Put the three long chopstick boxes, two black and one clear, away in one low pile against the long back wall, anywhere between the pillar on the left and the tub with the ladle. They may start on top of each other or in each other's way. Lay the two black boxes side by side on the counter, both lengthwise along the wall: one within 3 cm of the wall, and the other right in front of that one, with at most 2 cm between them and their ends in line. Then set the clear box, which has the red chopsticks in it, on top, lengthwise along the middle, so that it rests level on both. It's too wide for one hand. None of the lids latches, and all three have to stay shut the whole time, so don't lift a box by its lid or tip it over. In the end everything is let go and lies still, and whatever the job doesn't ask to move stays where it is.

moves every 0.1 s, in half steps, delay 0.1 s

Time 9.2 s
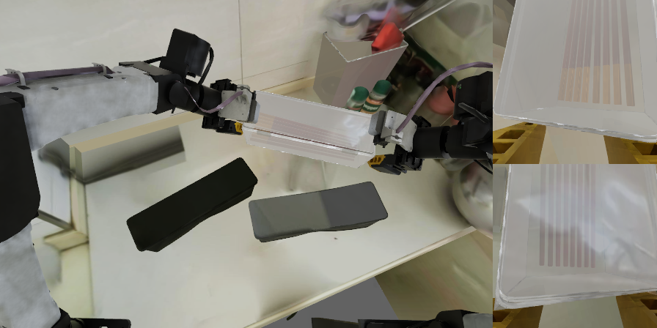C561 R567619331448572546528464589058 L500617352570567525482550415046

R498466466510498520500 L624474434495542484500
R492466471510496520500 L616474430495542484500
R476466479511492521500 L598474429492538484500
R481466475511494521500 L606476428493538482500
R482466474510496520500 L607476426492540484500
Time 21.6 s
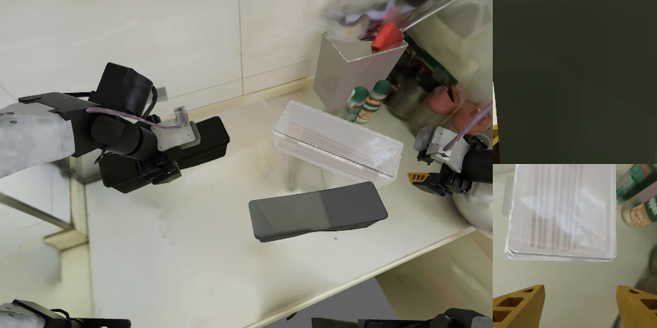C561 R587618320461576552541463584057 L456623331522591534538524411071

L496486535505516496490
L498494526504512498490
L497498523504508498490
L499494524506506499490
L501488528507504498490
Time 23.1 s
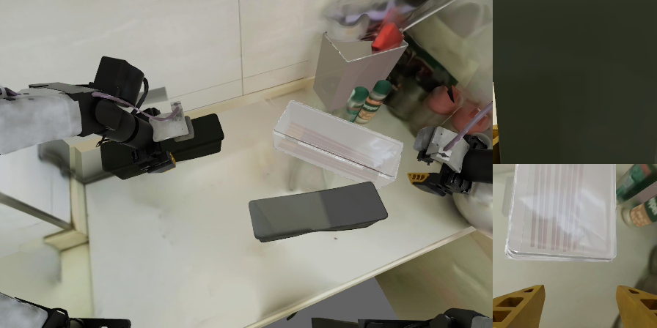C561 R587618320461576552541463584057 L453627337525591532531523408071

L503482512506500499490
L504484511
L504484511
L504484511
L504484511
L504484511
L503484510
L501486508
L502490504
L502490504
L502492504
L502492504
L500492503
L500492503
L500492503
L500492503
L500492503
L500492503
L502494501
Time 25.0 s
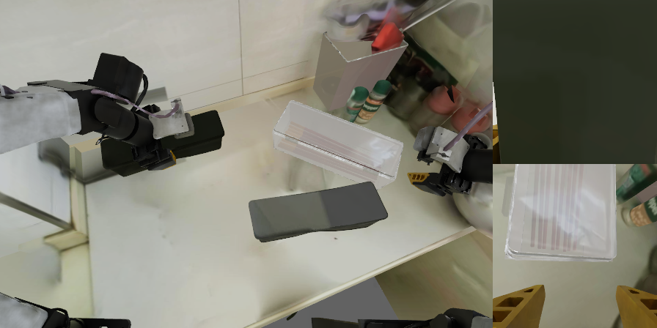C561 R587618320461576552541463584057 L453626338526591533531525408071

L500494500
L500496500
L500496500
L500496500
L500496500
L500496500
L500496500
L500496500
L500496500
hold
L500514500
L498532499
L498544496
L493560482492500501490
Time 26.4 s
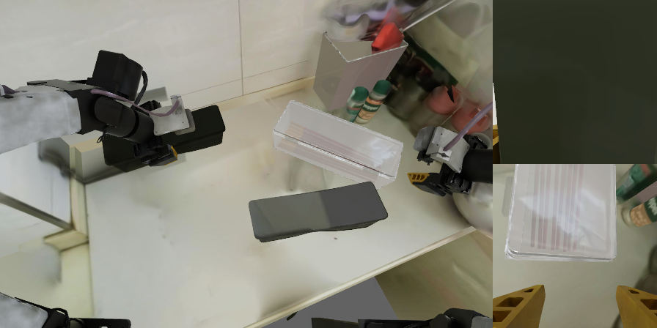C561 R587618320461576552541463584057 L454625341527588539532530410071

L491560475488500503523
L493552477488500503523
L493542477490500503520
L491544475488500503500
L491546473488500503500
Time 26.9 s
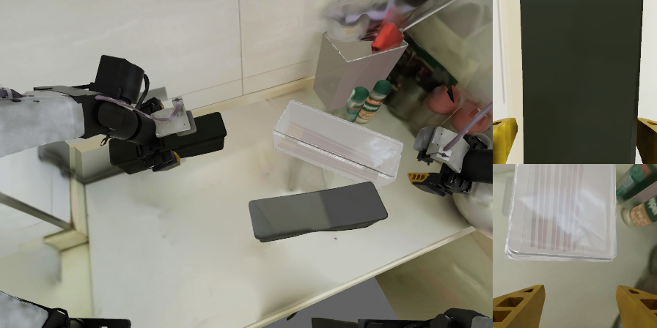C561 R587618320461576552541463584057 L454627342527588539532530410093

L491546473488500503500
L491546473488500503500
L489540471489496504500
L486534469492492504500
L480518464498480503500
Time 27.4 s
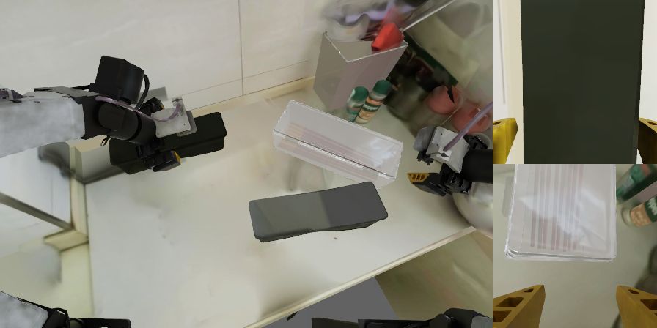C561 R587618320461576552541463584057 L454628341527588539532530410093

L474500462506470505500
L473488469520468507500
L474494475526470512500
L473512479526472515500
L467524487524472518500
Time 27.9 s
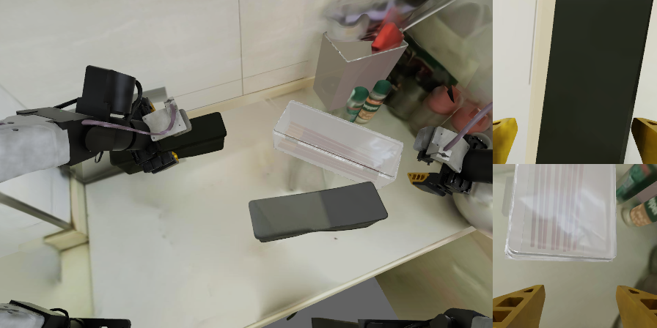C561 R587618320461576552541463584057 L452621340521579557543545422093

L462528496525472519500
L461526505527472521500
L457526510527472521500
L456530512524472521500
L457540507517476521500
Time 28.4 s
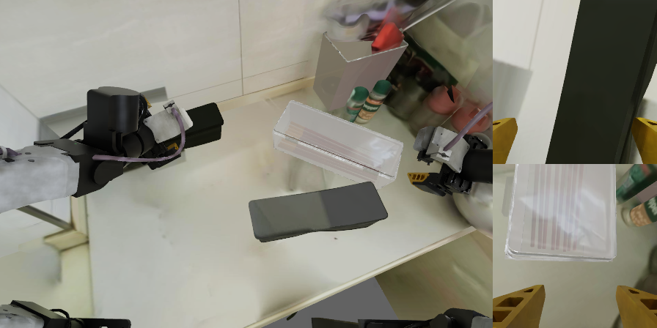C561 R587618320461576552541463584057 L449617347506558581549570447093

L460552500510478520500
L468552493501484518500
L468548493498484516500
L466542489496486515500
L466542489495486514500
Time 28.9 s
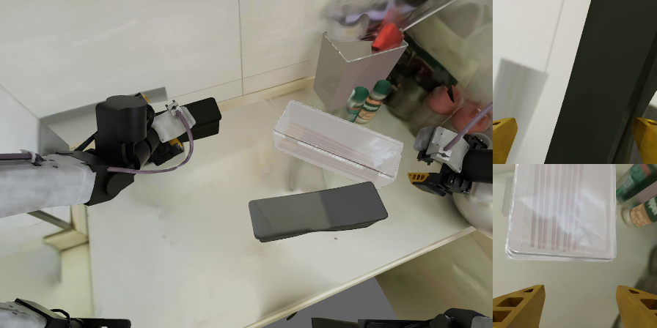C561 R587618320461576552541463584057 L449618349501551586548575455093

L473542469493486512500
L479540449493486512500
L486524426491486511500
L499498413494490508500
L519468419486500499500
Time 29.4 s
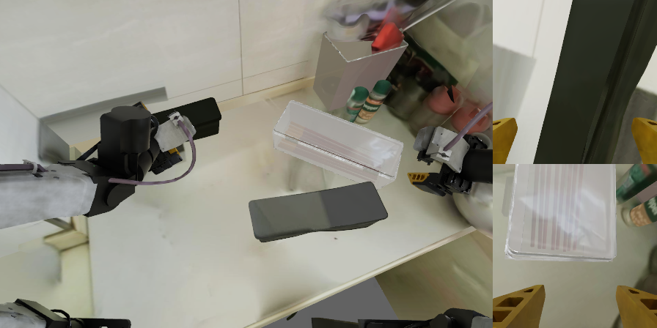C561 R587618320461576552541463584057 L449618342497552585545577455093

L532462429472506494500
L547456438466512489500
L571438451467518480500
L581448451471520478500
L582466452473520479500
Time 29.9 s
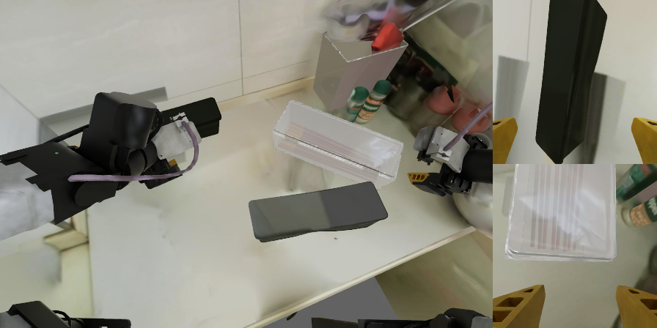C561 R587618320461576552541463584057 L457607328505571571541563434093

L574486453475516486500
L572500452477512490500
L575510452480510493500
L577520448479510494500
L556528460481506498500
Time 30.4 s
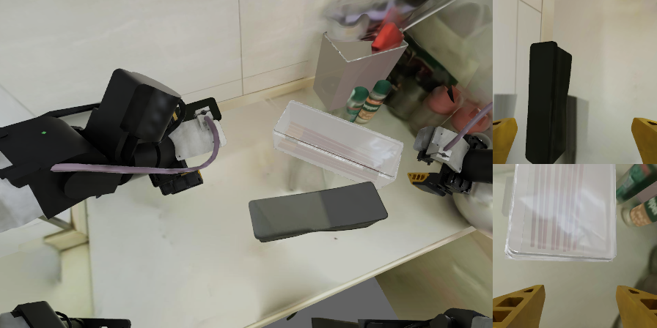C561 R587618320461576552541463584057 L472601320518577562536553424093

L556530460482504501500
L563530457482506501500
L572532452479508501500
L552532462483504502500
L555532461483504502500
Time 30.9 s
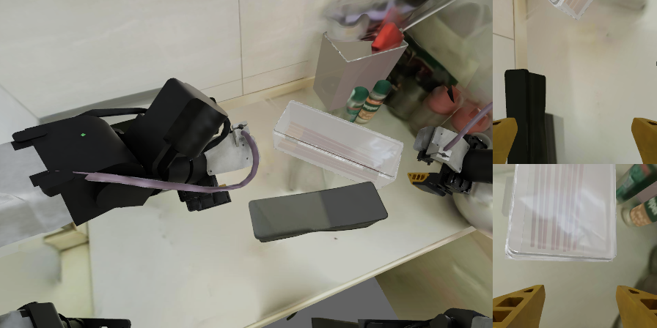C561 R587618320461576552541463584057 L487602311524581553530546416093

L560532455480506503500
L572532449480508503500
L554532459482504504500
L554532459482504504500
L558534457482506504500
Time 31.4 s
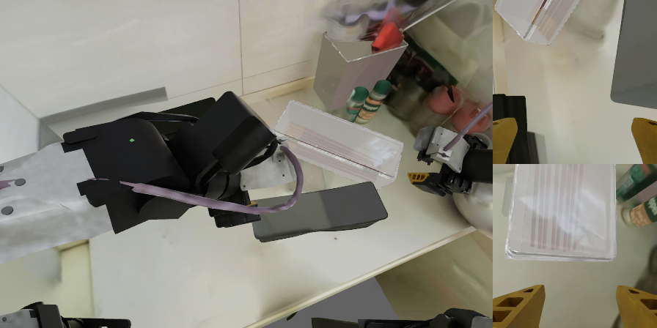C561 R587618320461576552541463584057 L499602304528585545524539411093

L570534448480508503500
L554536456481506505500
L553536457481506505500
L557536455482506507500
L561536451482508507500
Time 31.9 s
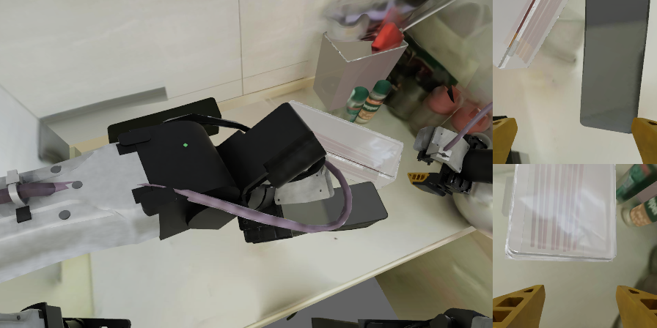C561 R587618320461576552541463584057 L513602296532588536518532407093

L550538455484506505500
L540542470485504506500
L533546480487502507500
L528550484488502509500
L521550483490502510500
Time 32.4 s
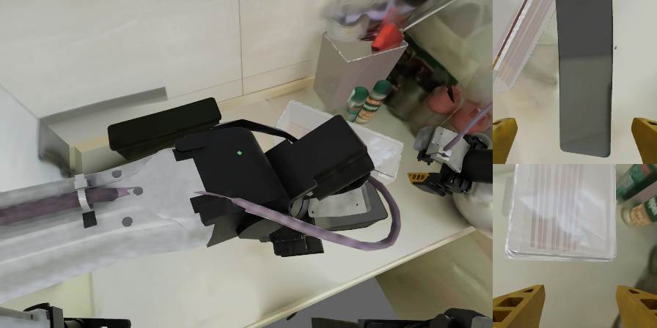C561 R587618320461576552541463584057 L522603292535589530514527405093

L517546485491500508500
L515542487491500508500
L513544490493500510500
L510546493494500508500
L508550493493498510500
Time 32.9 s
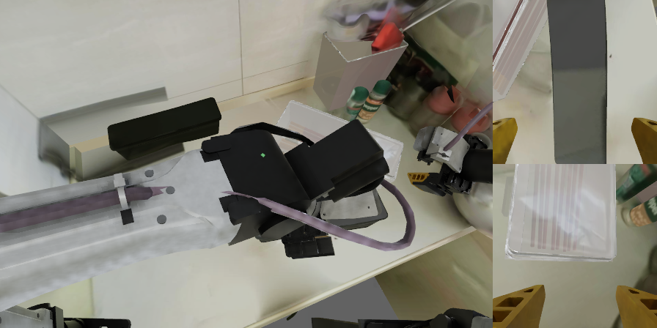C561 R587618320461576552541463584057 L526605292535589528513525404093

L508548493494498508500
L506544492494498508500
L503538492495500506500
L503536492495500506500
L502536491497500508500
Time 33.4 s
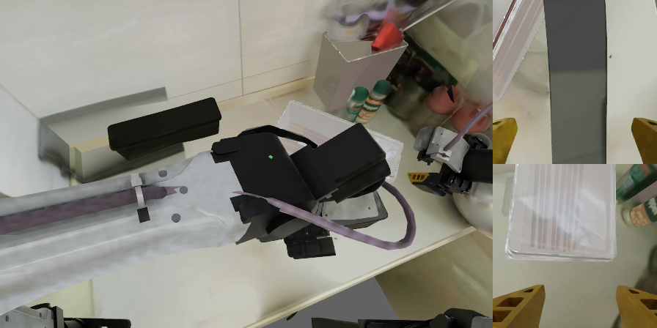C561 R587618320461576552541463584057 L527607292535590527513524404093

L502536491495500509500
L502536491495500509500
L500536493497500508500
L499538492495498509500
L497540490495498509500
L497540490495498509500
L496540492495500509500
L496540492495500509500
L496540492495500509500
L499554494494498511500
L502568497494498511500
L507592500494498511500
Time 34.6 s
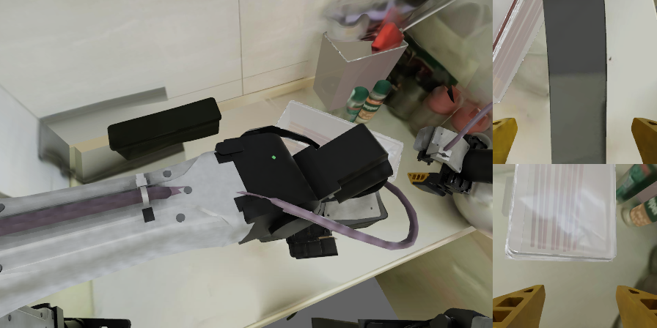C561 R587618320461576552541463584057 L528609292535590527513524404093

L509608502493498512500
L497608498491498515500
L494614501491498515500
L501612506493498512500
L501602506494498511500
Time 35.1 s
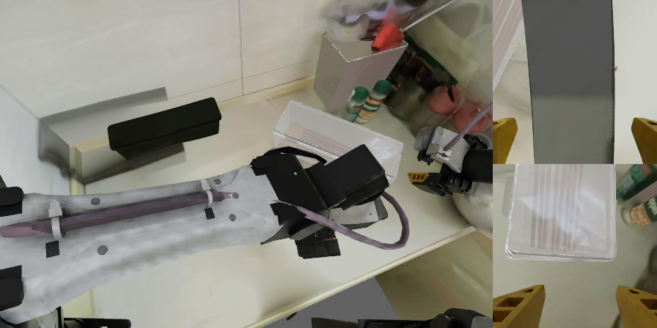C561 R587618320461576552541463584057 L534621294536589527513524404093

L490598500493498512500
L487580497493498512500
L485568496494498511500
L482558497494498511500
L481550495494498511500
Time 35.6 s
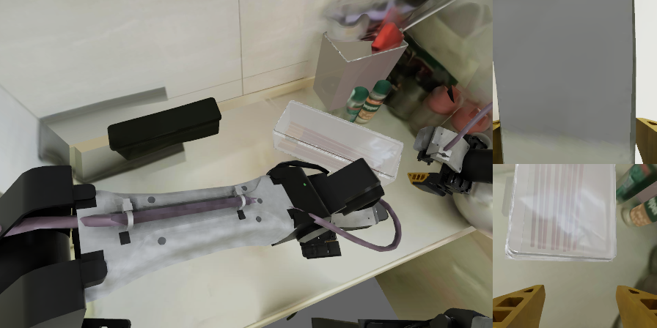C561 R587618320461576552541463584057 L536629295535590527513524404093

L479546494494498511460
L479546494494498511460
L478546493494498511460
L478546493494498511460
L478546493493498512460
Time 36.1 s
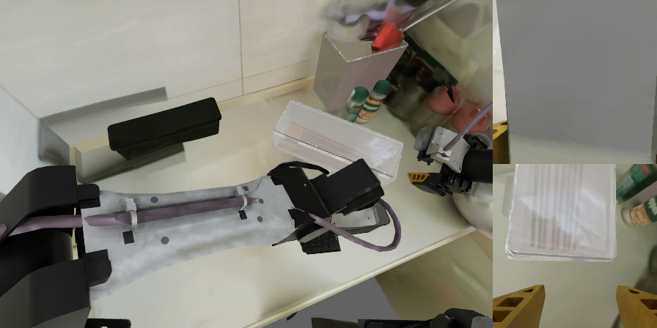C561 R587618320461576552541463584057 L536629296535590527513524404078

L479530494494498511490
L480514493495498509490
L482472494497498508490
L485428496498500503490
L464422500498498499490
L448420508503496492490
L433420514506494489490
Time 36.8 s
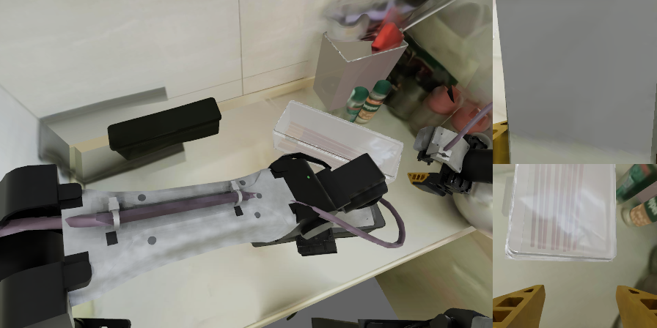C561 R587618320461576552541463584057 L532625294530592524512521403078

L412444516505492494490
L403470514501492498490
L402486513500494500490
L431488510
L435486513502498497490
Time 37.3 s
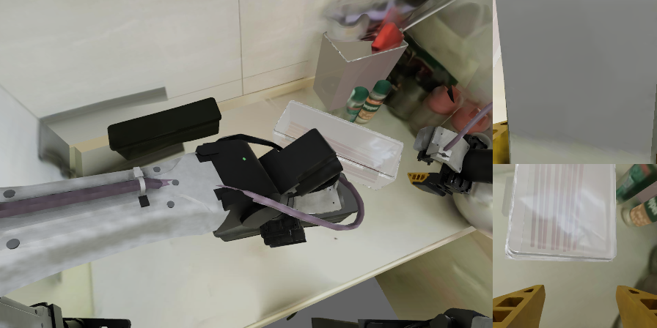C561 R587618320461576552541463584057 L515617297530592526518522404078

L428486515502498497490
L408488518501496498490
L432486516
L438488518502498497460
L433492519502498497460
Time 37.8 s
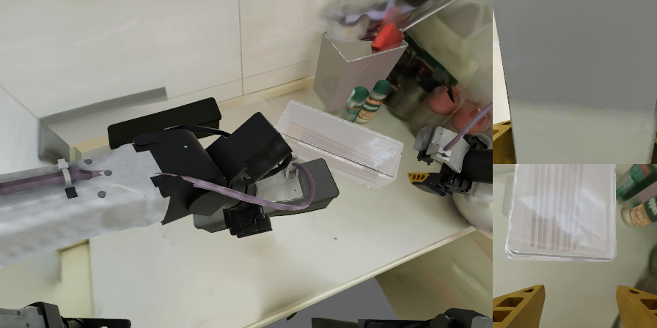C561 R587618320461576552541463584057 L502615300530591528521522405077

L412498529501496498460
L436496521
L440496522502500497490
L438498525502500497490
L420500535501498498490
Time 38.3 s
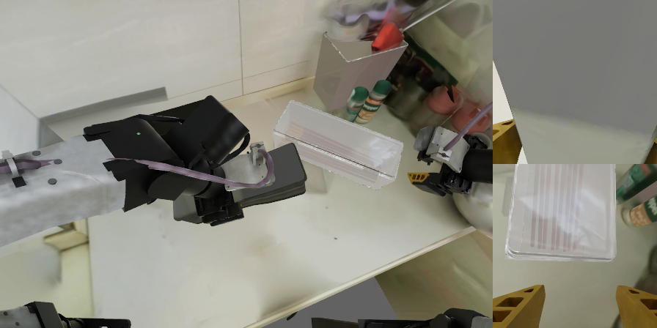C561 R587618320461576552541463584057 L489615306529591529526522406077

L442500523
L446500521501502498490
L440502522500502497490
L424502533500498497490
L443502522
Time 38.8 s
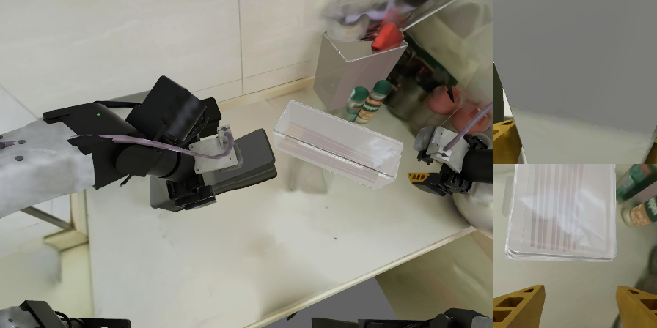C561 R587618320461576552541463584057 L475616315527591530531522407077

L448504518502502497490
L449504517
L443504522501500498490
L456502514
L472514506
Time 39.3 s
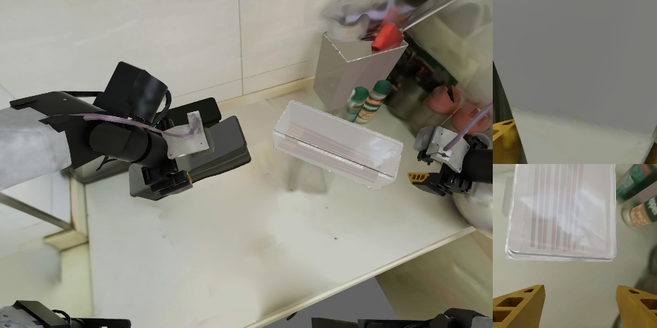C561 R587618320461576552541463584057 L464616321526591532534522409077

L480522503500504497490
L483530499
L484534495
L485534493494502498490
L488534493494502498490
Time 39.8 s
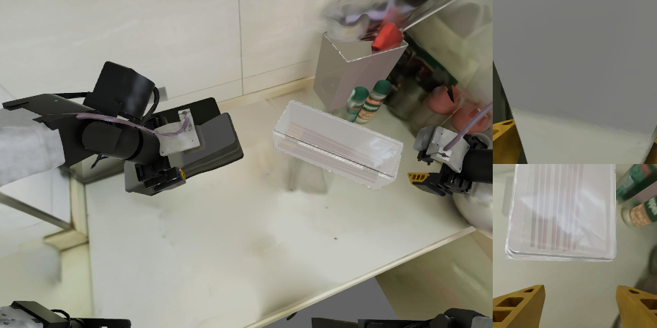C561 R587618320461576552541463584057 L462618323527590534533525409077

L489536491493502500490
L490540490493502500490
L490546487492502501490
L489546484489502501490
L489546481486502502490
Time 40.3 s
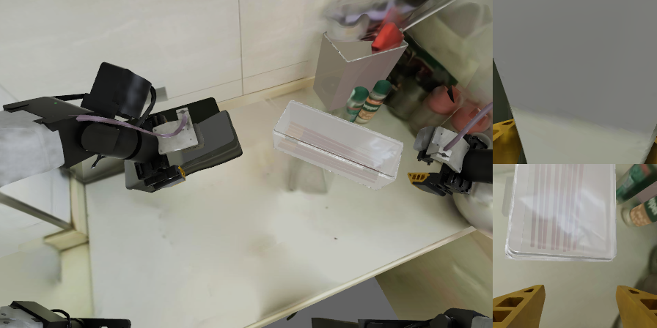C561 R587618320461576552541463584057 L461618325528589537533527410077

L487546480486502502490
L489546481486502502490
L487544480488500503490
L487544480488500503490
L487544480488500503490
L487544480488500503490
L487544480488500503490
L487544480488500503490
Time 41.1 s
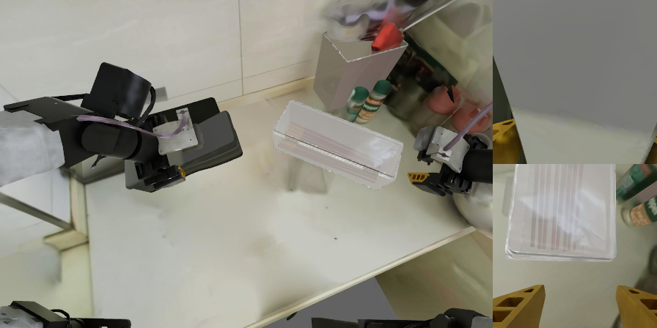C561 R587618320461576552541463584057 L461618325529588537533527409077

L487544480488500503490
L487542480488500503490
L486540479486500505490
L486540479486500505490
L486538479486498505490
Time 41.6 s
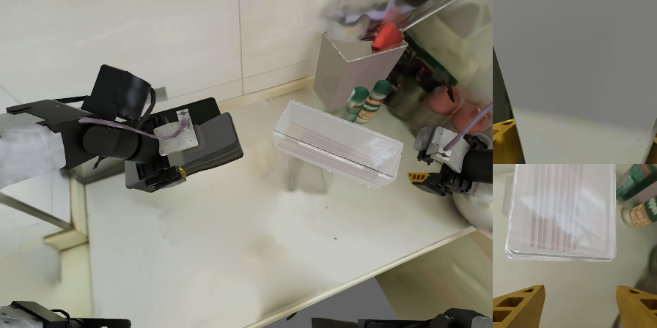C561 R587618320461576552541463584057 L462619325530588537532527409077

L486536479486498505490
L487536480486498505490
L487534480486498505490
L487534480488498503490
L487532480488496503490
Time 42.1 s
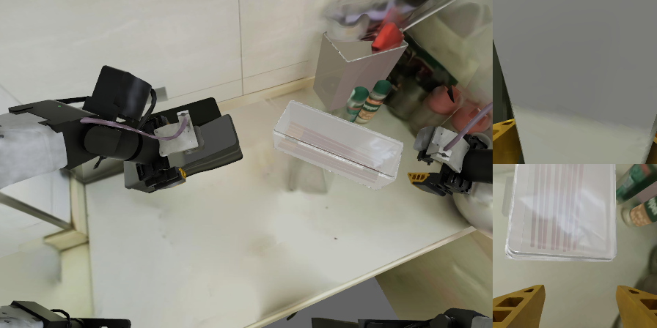C561 R587618320461576552541463584057 L461620325530588536531526409077

L487532480488496503490
L487530480488498503490
L487530480488498503490
L487530480488496503490
L490530480488498503490
L490530480488498503490
L490530480488498503490
L490530480488498503490
L490530480488498503490
L490530480488498503490
L489528481488496503490
L489528481488496503490
L489528481488498503490
L489528481489498504490
L490528480489498501490
L489528481489496501490
L490528480488496503490
L492526481489498501490
L492526481490498503490
L492526481489498501490
L490524480487496507490
L487522480486494512490
L486514482483492522490
L488504483481488531490
L494492495487486530490
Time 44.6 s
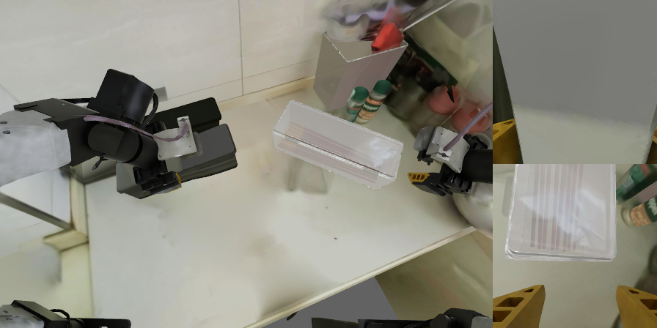C561 R587618320461576552541463584057 L457625320518595525530519407077

L504476511496488528490
L506484525508490516490
L506500528513492510490
L503510522512494507490
L499514512508496506490
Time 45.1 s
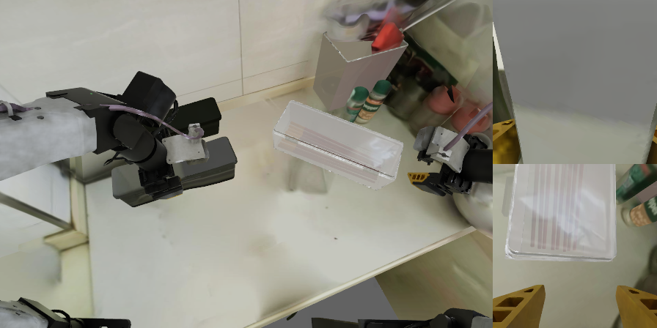C561 R587618320461576552541463584057 L458627321509597522532518407077

L496510502504496508518
L497510498502498507518
L496508495501498506516
hold
L504490508506498502500
